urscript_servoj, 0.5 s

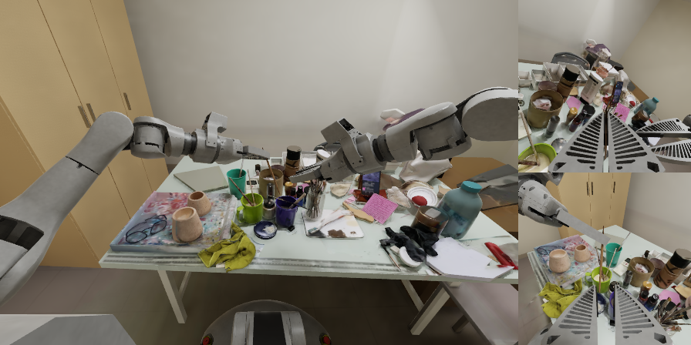R joints 38 -83 -129 -133 86 -30 -1, 294 -88 269, 55 58 -60, 75 -66 5, 29. L joints 49 44 20 -103 -92 60 1, 368 3 300, 47 -80 -37, -61 -60 52, 3. Base. Camera -237 25 593, 86 0 -50, 0 -100 -1
servoj([0.6606, -1.4423, -2.2443, -2.3254, 1.5091, -0.5186, -0.0239]) # right
rq_move(194) # right
servoj([0.8485, 0.7634, 0.3486, -1.7990, -1.6100, 1.0413, 0.0098]) # left
rq_move(248) # left
set_base([0.000, 0.000, 0.0000])

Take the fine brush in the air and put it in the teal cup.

servoj([0.7775, -1.4715, -2.3354, -2.2812, 1.4000, -0.5715, 0.1178]) # right
rq_move(190) # right
servoj([0.7109, 0.7647, 0.4109, -1.7448, -1.6193, 1.0786, 0.1295]) # left
rq_move(255) # left
set_base([0.000, 0.000, 0.0004])
